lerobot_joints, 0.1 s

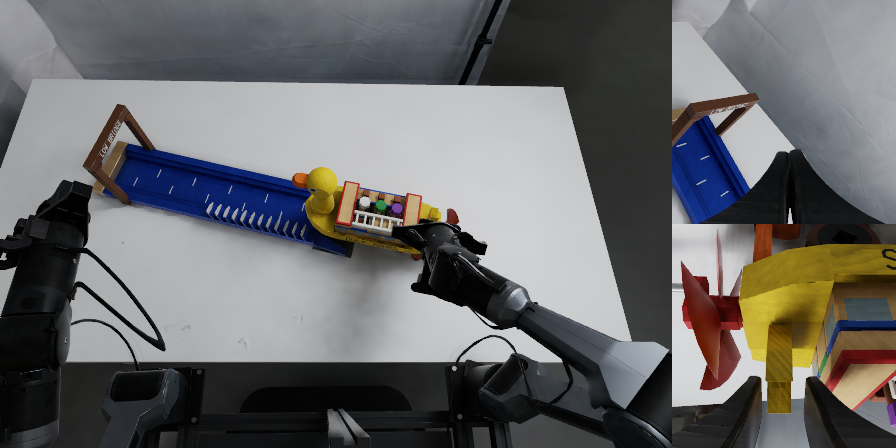R joints 58 78 -37 -50 41 -93, 281 -202 135, 62 -12 -78, 21 98 1, 23. L joints -1 40 -50 18 35 -63, 246 349 356, 93 22 -31, 37 -65 67, 0. Camera -6 2 851, 38 -2 -92, -1 -100 2
{"right_j1.pos": 58.0, "right_j2.pos": 78.0, "right_j3.pos": -37.4, "right_j4.pos": -50.3, "right_j5.pos": 41.2, "right_j6.pos": -92.6, "right_grip.pos": 23, "left_j1.pos": -0.9, "left_j2.pos": 39.5, "left_j3.pos": -49.7, "left_j4.pos": 17.7, "left_j5.pos": 34.9, "left_j6.pos": -62.9, "left_grip.pos": 0}

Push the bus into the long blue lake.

{"right_j1.pos": 60.2, "right_j2.pos": 73.2, "right_j3.pos": -40.1, "right_j4.pos": -43.0, "right_j5.pos": 47.5, "right_j6.pos": -95.4, "right_grip.pos": 23, "left_j1.pos": -0.9, "left_j2.pos": 39.5, "left_j3.pos": -49.7, "left_j4.pos": 17.7, "left_j5.pos": 34.9, "left_j6.pos": -62.9, "left_grip.pos": 0}
